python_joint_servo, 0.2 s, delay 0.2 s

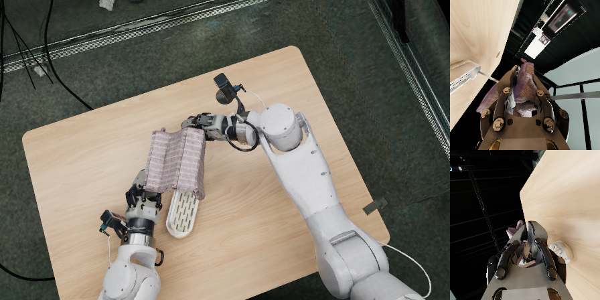R joints -52 -93 90 -52 -24 14 59, 630 -9 118, 50 78 -38, -20 -32 -93, 3. L joints 78 -62 -47 -91 -68 -11 9, 542 109 124, 91 -39 -13, 32 50 80, 27. Camera 187 53 1156, 32 -12 -94, -35 -94 0
right.servo_j([-0.902, -1.619, 1.572, -0.911, -0.413, 0.252, 1.023])
right.gripper.move(0.003)
left.servo_j([1.361, -1.075, -0.814, -1.585, -1.187, -0.190, 0.159])
left.gripper.move(0.027)

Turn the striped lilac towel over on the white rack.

right.servo_j([-0.908, -1.601, 1.579, -0.931, -0.408, 0.258, 1.047])
left.servo_j([1.352, -1.042, -0.792, -1.615, -1.068, -0.203, 0.207])
left.gripper.move(0.000)
